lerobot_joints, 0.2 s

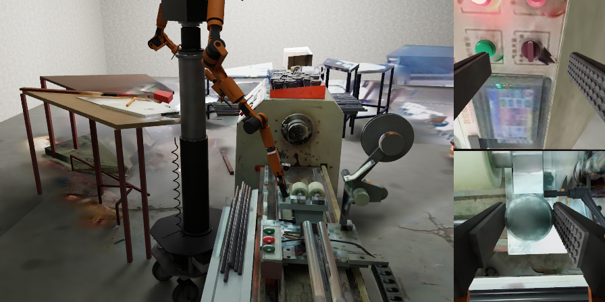R joints 66 -62 -66 -41 70 25 -32, 21 -740 255, 24 -22 -95, -65 -76 1, 45. L joints -90 -57 147 -73 36 5 23, 472 291 372, 55 -44 -71, -58 41 -70, 71. Torso joints 420. Base. Camera -1003 -1880 988, 51 79 -34, 84 -54 0
{"right_j1.pos": 65.6, "right_j2.pos": -61.7, "right_j3.pos": -66.3, "right_j4.pos": -41.5, "right_j5.pos": 70.0, "right_j6.pos": 25.1, "right_j7.pos": -32.2, "right_grip.pos": 62, "left_j1.pos": -89.8, "left_j2.pos": -57.2, "left_j3.pos": 147.3, "left_j4.pos": -73.5, "left_j5.pos": 36.1, "left_j6.pos": 5.5, "left_j7.pos": 23.4, "left_grip.pos": 98, "t1.pos": 420.0, "forward.pos": 0.0, "left.pos": 0.0, "turn_left.pos": 0.0}

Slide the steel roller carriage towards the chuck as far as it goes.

{"right_j1.pos": 65.6, "right_j2.pos": -62.1, "right_j3.pos": -66.5, "right_j4.pos": -43.0, "right_j5.pos": 66.9, "right_j6.pos": 25.2, "right_j7.pos": -29.0, "right_grip.pos": 60, "left_j1.pos": -89.8, "left_j2.pos": -57.2, "left_j3.pos": 147.3, "left_j4.pos": -73.5, "left_j5.pos": 36.1, "left_j6.pos": 5.5, "left_j7.pos": 23.4, "left_grip.pos": 100, "t1.pos": 420.0, "forward.pos": 0.0, "left.pos": 0.0, "turn_left.pos": 0.0}
